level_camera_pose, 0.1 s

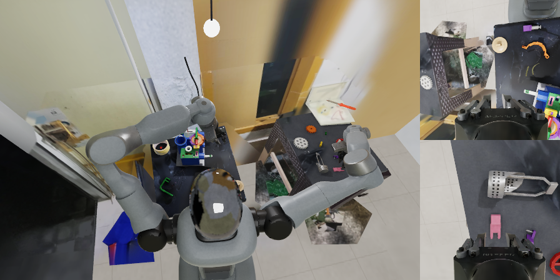R 739 1181 574, 22 98 -5, -9 7 99, 39. L 41 916 572, 30 95 12, -93 32 -16, 22. Camera 1247, -2 84 54, 100 2 0
R685795394522598495491507599039 L510729393530595512407532484022

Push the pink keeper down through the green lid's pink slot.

R685797393522598495491507599038 L510729393530595512407532484021
